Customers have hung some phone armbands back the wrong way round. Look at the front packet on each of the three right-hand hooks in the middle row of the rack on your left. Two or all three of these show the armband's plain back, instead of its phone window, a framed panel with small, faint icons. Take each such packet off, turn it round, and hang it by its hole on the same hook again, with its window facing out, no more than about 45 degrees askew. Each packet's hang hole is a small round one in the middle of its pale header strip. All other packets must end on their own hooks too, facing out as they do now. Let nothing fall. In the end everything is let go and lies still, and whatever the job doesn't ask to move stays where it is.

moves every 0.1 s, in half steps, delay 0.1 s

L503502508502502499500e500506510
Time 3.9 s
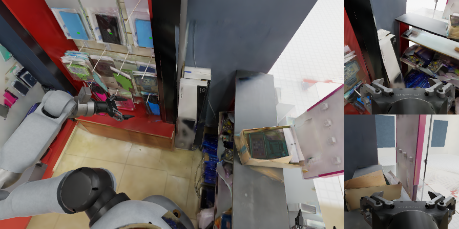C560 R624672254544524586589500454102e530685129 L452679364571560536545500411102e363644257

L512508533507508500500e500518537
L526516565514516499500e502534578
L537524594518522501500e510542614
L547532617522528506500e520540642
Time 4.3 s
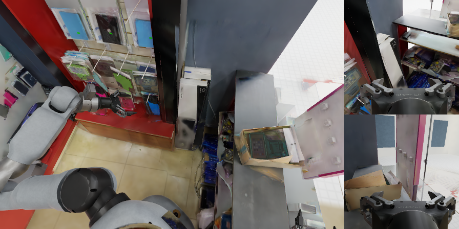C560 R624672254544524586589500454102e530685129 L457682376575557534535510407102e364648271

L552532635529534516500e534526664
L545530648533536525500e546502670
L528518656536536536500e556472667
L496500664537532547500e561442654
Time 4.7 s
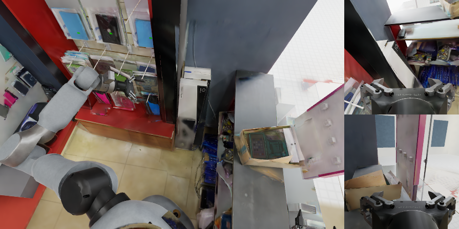C560 R624672254544524586589500454102e530685129 L467687404572563528504537407102e372648302

L462472667539526556500e561418634
L424442663538520559500e554402604
L393418645533512555500e546396573
L382408619528502549500e534406547
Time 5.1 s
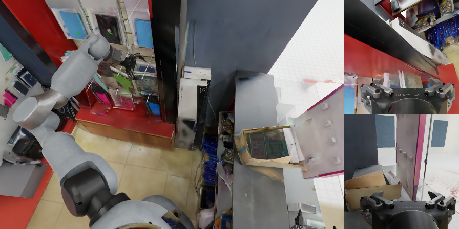C560 R624672254544524586589500454102e530685129 L455677435547580537469555422102e383633324

L394418585521498539500e525428527
L433446547509498523500e515454514
L467476519503498508500e505476504
L488498504
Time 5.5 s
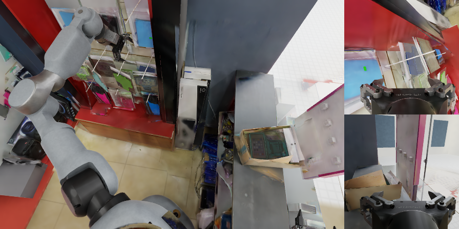C560 R624672254544524586589500454102e530685129 L441665447532583545459555428102e387621329

L497504500
hold
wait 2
L499516498497500502500e501494502
L490556497488500504500e509480506
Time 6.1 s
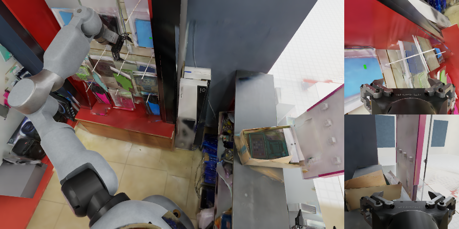C560 R624672254544524586589500454102e530685129 L441667447532584544459554427102e388619330

L471602494479498505500e517464513
L438632493474492509500e527454517
L406634497477488512500e537448523
L382610508483484515500e547448527
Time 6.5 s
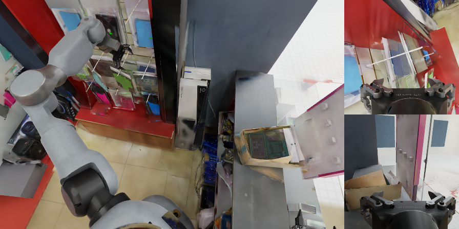C560 R624672254544524586589500454102e530685129 L431692446527591531460540418102e394611334

L365576520490480517500e551452529
L373540529499482518500e552462526
L396510534505488516500e544474522
L433498524505492511500e528484514
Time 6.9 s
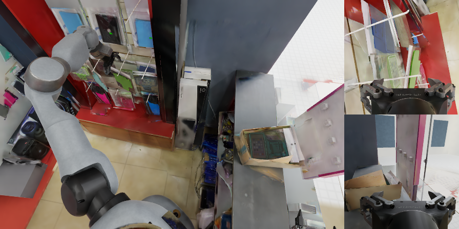C560 R624672254544524586589500454102e530685129 L411699450517593532465536413102e401605338

L468496511502496506500e512492506
L491500502
hold
hold
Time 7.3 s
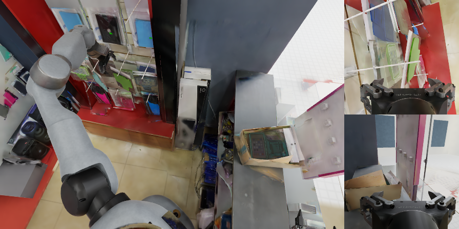C560 R624672254544524586589500454102e530685129 L407699452514593533466536413102e404604339

hold
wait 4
L503508508502500499460
L506516515504500499460
L503520518504500499460
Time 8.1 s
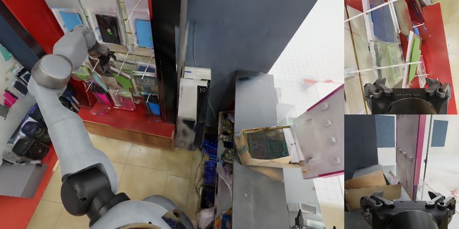C560 R624672254544524586589500454102e530685129 L408701453514593534466537414072e405605340

L503522515502500499478
L501524514503500500490
L501524514
L504524512
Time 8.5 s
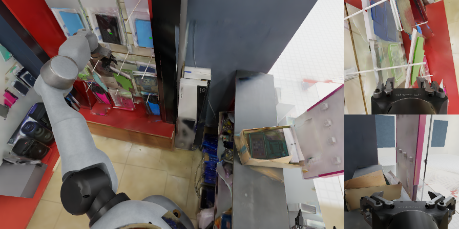C560 R624672254544524586589500454102e530685129 L409706456515592536466538414051e408608343

L502524513
L500518510
L499516508
L502514509
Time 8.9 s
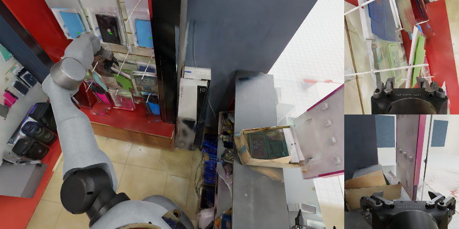C560 R624672254544524586589500454102e530685129 L410710457515592536466538414051e411611345

L500508507502500499460
L498502504502498499460
L498500501502498499460
L497500500500500500479
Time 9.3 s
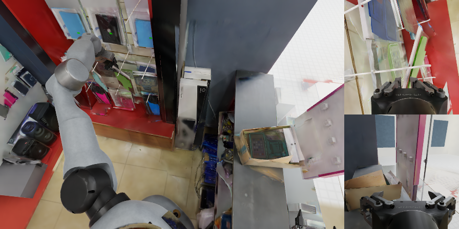C560 R624672254544524586589500454102e530685129 L410711458515592536466539414008e412612345

L497500500500500500493
hold
hold
hold
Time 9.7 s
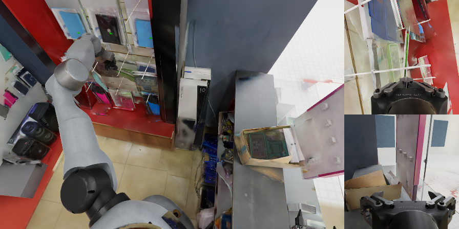C560 R624672254544524586589500454102e530685129 L410711458515592536466539414003e412612345

L496498491497500502499
L494498482492500503499
L496500478491500502499
L497500480492500503499
L497500480492500503499
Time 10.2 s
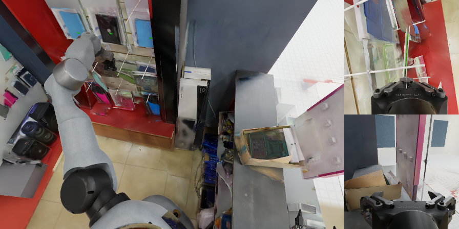C560 R624672254544524586589500454102e530685129 L408711454513594531466533412002e412611345

L496504478491500504499
L499502488
L501500492497500502499
L498500487494500502499
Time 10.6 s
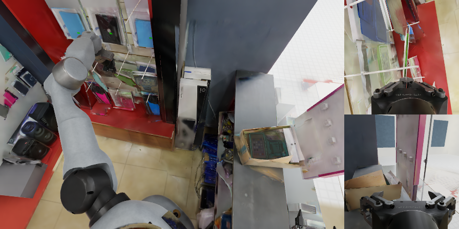C560 R624672254544524586589500454102e530685129 L408711451511596527465529411002e411610345

L498496484494500502499
L498490487497500502499
L501490487
L499496486
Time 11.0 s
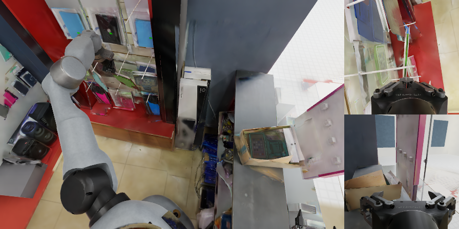C560 R624672254544524586589500454102e530685129 L408710449510596525465527410002e410608344

L499498488
L500498490
L500496493e481502491
L500496493e481502491
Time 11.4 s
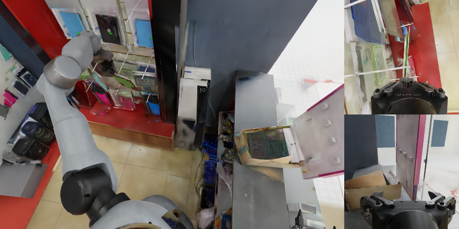C560 R624672254544524586589500454102e530685129 L406709446509597524465526410002e407607342

L505496494
L504498492
L501498492
L501500492
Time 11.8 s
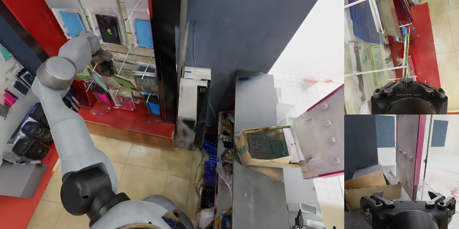C560 R624672254544524586589500454102e530685129 L406709445509596525465526410002e404606340

L502502489
L499502488
L501502494
L502500499
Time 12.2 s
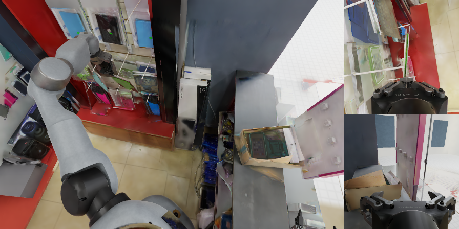C560 R624672254544524586589500454102e530685129 L406709443510596524465526410002e402606339

hold
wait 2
L501508492500504500499
L504518485501508502499
L505524479498508501499
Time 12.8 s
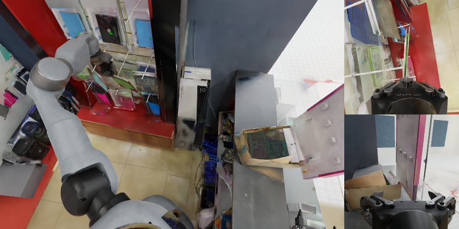C560 R624672254544524586589500454102e530685129 L406710442509596525462527411002e401605338

L503516473500512503499
L499504471502516503499
L504504475501512502499
L505504474501516502499
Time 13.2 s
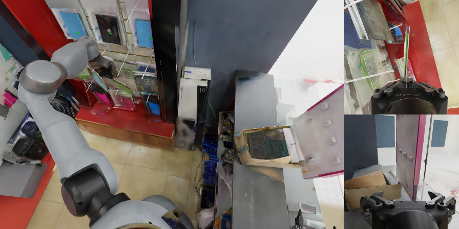C560 R624672254544524586589500454102e530685129 L406712437509596525454526415002e396604334

L500500473502522506499
L501502474501518504499
L504500475502524506499
L500498473503532508499
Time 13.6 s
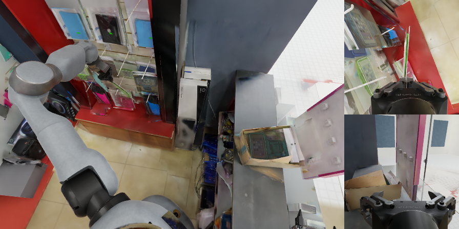C560 R624672254544524586589500454102e530685129 L406712433509596526441526424002e393601331

L502500479501522504499
L501500482502522506499
L501498482504530509499
L502498476504536509499
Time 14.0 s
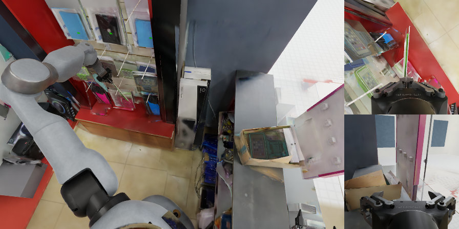C560 R624672254544524586589500454102e530685129 L406711429509596526426524438002e393596329

L505500476504536509499
L505500479503536510499
L509498481503536510499
L507498482504536509499
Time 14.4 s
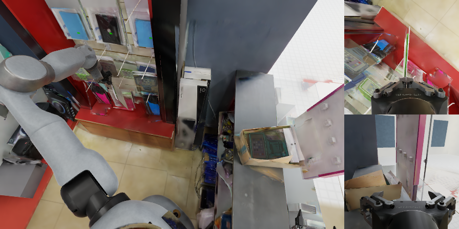C560 R624672254544524586589500454102e530685129 L406711426509596527410519461002e394591327

L508498484504536509499
L507500485503534510499
L509500488503534510499
L507500490503536510499
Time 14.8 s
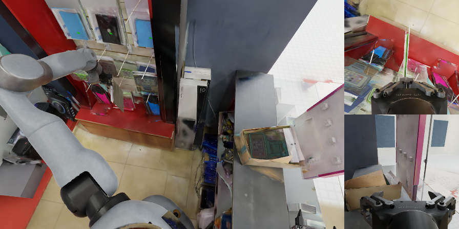C560 R624672254544524586589500454102e530685129 L408711423509596528401512489002e395587326

L509500488503536510499e525474504
L508498491503534510499e533468508
L504500489504536512499
L506504491503536510499
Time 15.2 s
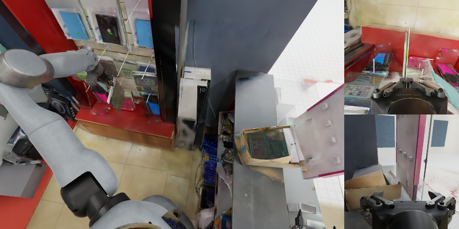C560 R624672254544524586589500454102e530685129 L410710421509596528401504516002e399583326

L508502491501534512499e533478511
L508500497503534510499e541474515
L508500497504536512499
L505506494501536512499
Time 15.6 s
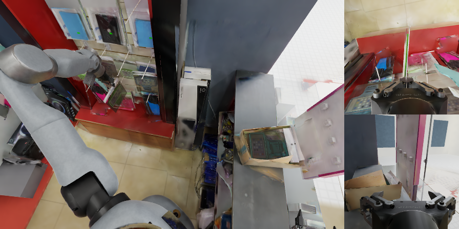C560 R624672254544524586589500454102e530685129 L411711421508596528409496541002e403580328

L508504494501536512499
L507500500503536510499
L510500500503536510499e527490510
L508502501501534512499e529492513
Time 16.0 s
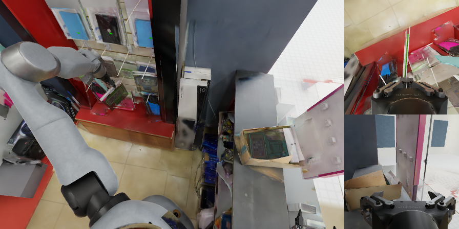C560 R624672254544524586589500454102e530685129 L413711420509596528421489561002e406579329

L507502502502536513499
L506502505501536512499
L506502505501536512499
L507500510501536512499
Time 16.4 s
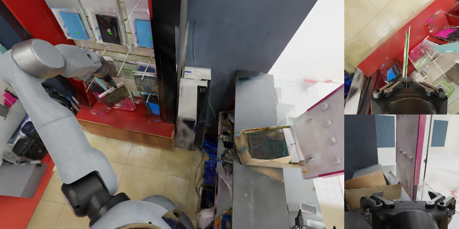C560 R624672254544524586589500454102e530685129 L414712421507596526441483579002e411579331

L507500510501534512499
L507500512501534512499
L508500514500536510499
L506500518500536510499
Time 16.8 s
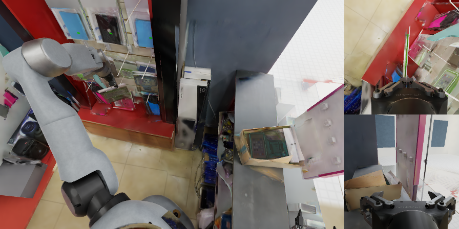C560 R624672254544524586589500454102e530685129 L415712422507597524465479591002e415580334

L505500521501536512499
L506500525498536511499
L507500527497534510499
L501498522500520507499e525510517
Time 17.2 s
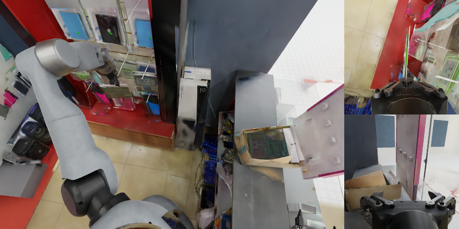C560 R624672254544524586589500454102e530685129 L417712426505597522492479597002e419582337

L500502517501514504499e521510515
L500502517499516506499
L501500519498516507499
L501498519499514506499
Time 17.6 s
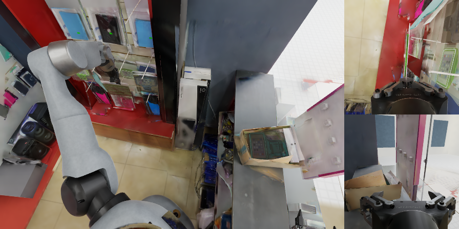C560 R624672254544524586589500454102e530685129 L417713429504598520503480598002e422585340

L501498519500512503499
L502500516500510503499
L501500514500508503499
L501502512498506501499
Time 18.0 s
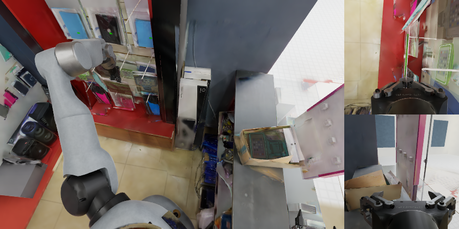C560 R624672254544524586589500454102e530685129 L418713432504598519511481597002e424588342

L501500512498506501499
L498502511500506503499
L500500510
L500502507498502501499
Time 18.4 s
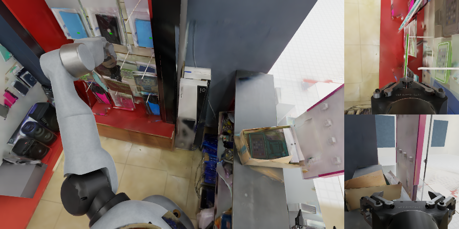C560 R624672254544524586589500454102e530685129 L418713434503598518515481597002e425590343

L502500509498504501499
L501500512
L501500512500504500499
L502502509
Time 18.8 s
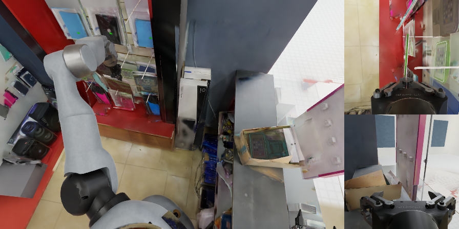C560 R624672254544524586589500454102e530685129 L419713436504598517518482597002e426592345

L500502510498502501499
L500502510498504501499
L500500510
L498500504
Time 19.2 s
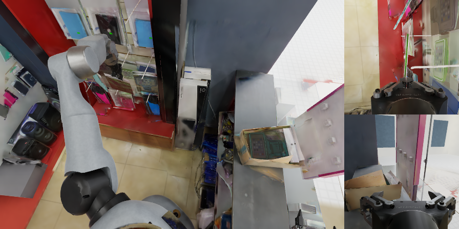C560 R624672254544524586589500454102e530685129 L419713437504599517520483597002e426594345

hold
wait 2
L500498497
L502492496
L502486496
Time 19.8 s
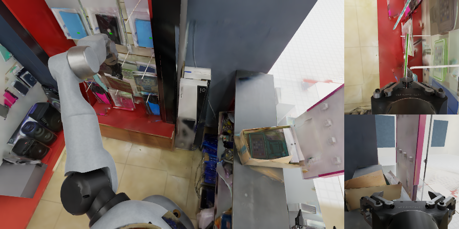C560 R624672254544524586589500454102e530685129 L419712437504599517520483597002e426594345

L503484498
L504490502
L502498506
L502500513
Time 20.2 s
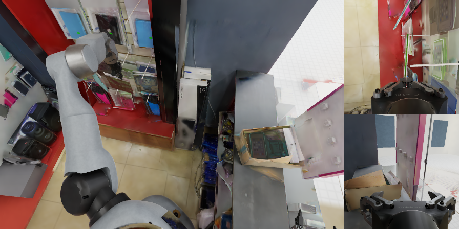C560 R624672254544524586589500454102e530685129 L420711437504599517520483597002e427593345

L503502515
L502506513
L501508512
L499506508
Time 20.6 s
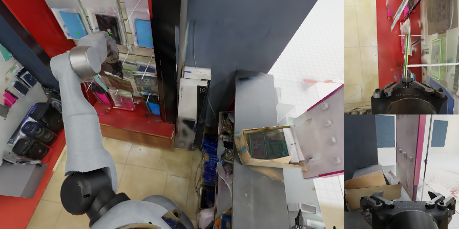C560 R624672254544524586589500454102e530685129 L420712439504599517520483597002e427595346

L500504510
L502504509
L503504510
L501500512
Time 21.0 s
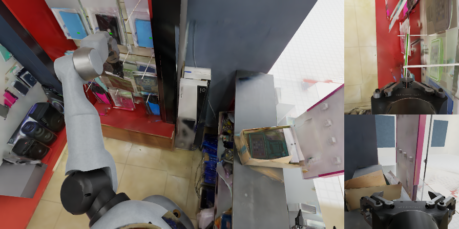C560 R624672254544524586589500454102e530685129 L420712441504599517520483597002e428598347

L500498510
L501498512
L503500510
L500500507
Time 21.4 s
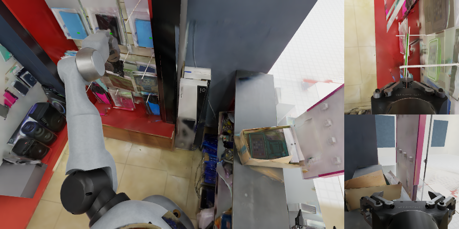C560 R624672254544524586589500454102e530685129 L421712443503599517520483597002e429600348

L500498507
L502498509
L501498512
L501498512
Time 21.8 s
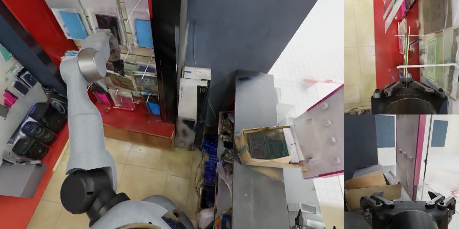C560 R624672254544524586589500454102e530685129 L421712444504599517520483597002e429602349

L500500510
L500500507
hold
hold
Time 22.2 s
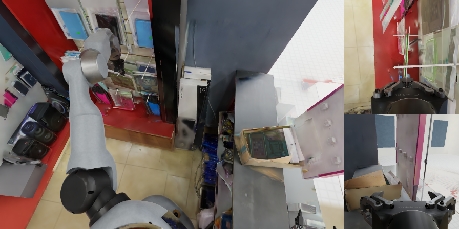C560 R624672254544524586589500454102e530685129 L421712446503599517520483597002e430604349

hold
hold
L499502498500500500514
L500502500500500500511
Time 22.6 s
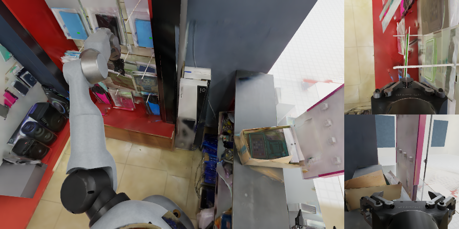C560 R624672254544524586589500454102e530685129 L421712446503599517520483597008e430604349

L499498498500500500540
L499492498500500500539
L499482496500500500529
L498474494500500500510
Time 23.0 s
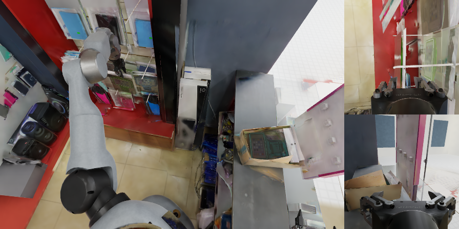C560 R624672254544524586589500454102e530685129 L421710445504598517520483597049e429602349

L498476494
L500476493
L500474490
L501476492
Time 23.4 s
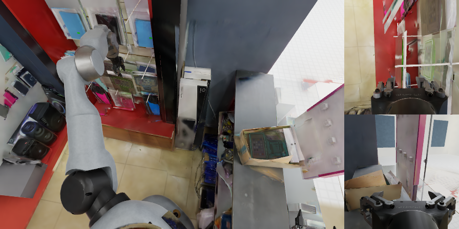C560 R624672254544524586589500454102e530685129 L420705444504598517520483597050e428598347

L501478487
L497478482
L499478486
L498482484
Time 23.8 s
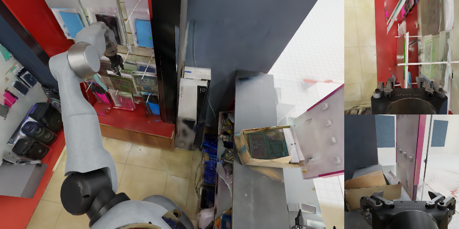C560 R624672254544524586589500454102e530685129 L420701442504599517520483597050e427592345

L497482480
L497486480
L500492490
L500498497
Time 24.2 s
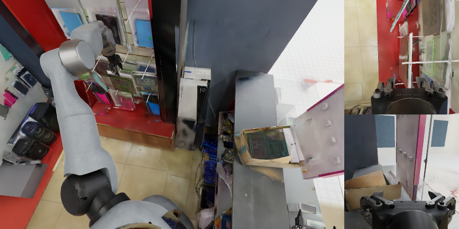C560 R624672254544524586589500454102e530685129 L420699438504599517520483597050e426588343

hold
hold
L493502498501500504500e504496499
L474512495502500516500e509492498
L449524488501500529500e513488498
